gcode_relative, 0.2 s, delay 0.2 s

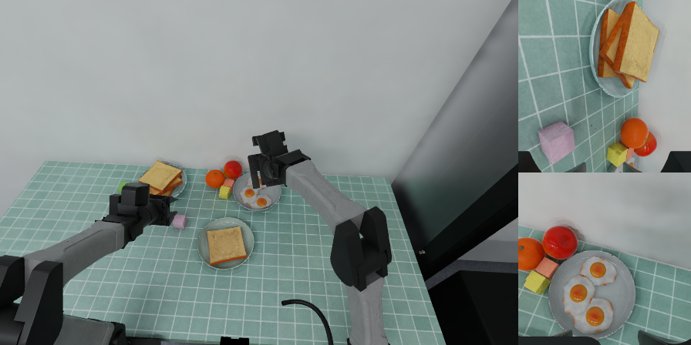R 468 -61 144, 63 15 -76, 26 -96 3, 74. L 387 235 103, 73 -1 -68, 68 -4 73, 40. Camera -77 -32 828, 65 1 -76, 4 -100 3

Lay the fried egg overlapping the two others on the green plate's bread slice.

T1 G91 G1 X9.7 Y17.4 Z-14.0 A0.0 B0.4 C0.6 S74.0
T2 G91 G1 X16.3 Y10.0 Z-0.4 A-0.1 B-0.5 C5.0 S40.6
